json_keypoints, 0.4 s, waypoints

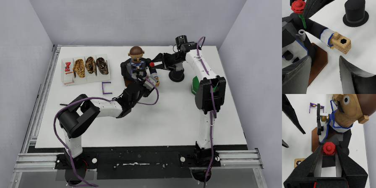R 465 -85 182, 19 68 -71, 93 11 35, 25. L 382 -51 137, 82 -56 -12, -57 -77 -27, 49. Camera -170 17 962, 50 -3 -87, -2 -100 3
{"right": {"points": [442.8, -166.1, 267.9, 444.4, -87.6, 174.4, 486.4, -82.4, 190.3]}, "left": {"points": [284.2, 16.3, 151.5, 362.6, -77.7, 127.3, 402.0, -24.7, 146.1]}}

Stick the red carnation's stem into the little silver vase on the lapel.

{"right": {"points": [443.7, -163.3, 265.9, 453.3, -77.6, 182.0, 472.0, -75.3, 188.8]}, "left": {"points": [284.1, 16.1, 151.6, 361.5, -79.0, 127.2, 401.9, -25.4, 146.4]}}
